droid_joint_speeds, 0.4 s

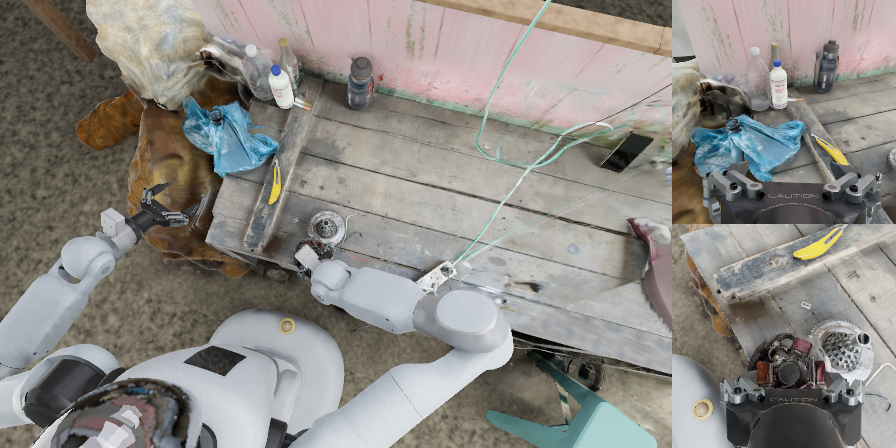R joints 34 54 -106 114 92 -23 23, 385 -53 66, 28 29 -92, 86 -50 10, 84. L joints 101 -39 -55 -127 -52 32 2, 425 316 226, 80 -24 -55, -29 -96 -1, 101. Camera 240 -172 1246, 21 7 -97, 30 -95 0

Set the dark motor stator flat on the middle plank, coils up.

[0.01, 0.00, -0.02, 0.00, 0.00, 0.01, 0.00, 0.57, 0.00, 0.00, 0.00, 0.00, 0.00, 0.00, 0.00, 0.00]
